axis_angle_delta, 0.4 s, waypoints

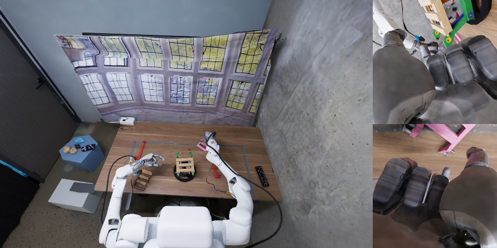R 742 -145 109, 14 25 -96, -85 53 1, 43, tips -57 -143 233, -53 -195 234, -23 -147 130, -4 -151 127, 16 -156 123. L 448 178 222, -30 -91 -27, 92 -21 -32, 37, tips -70 143 224, -69 189 224, -30 149 127, -9 149 125, 11 154 120. Camera -87 5 1293, 65 0 -76, 2 -100 1

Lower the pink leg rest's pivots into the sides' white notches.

right position: 1.4 -0.8 -3.3; rotation: -0.68 -0.01 -0.73 2.5; gripper: 4.4; ring: 0.0 0.0 0.0
left position: 0.0 0.0 0.0; gripper: 4.0; thumb: 0.0 0.0 0.0; index: 0.0 -0.1 0.0
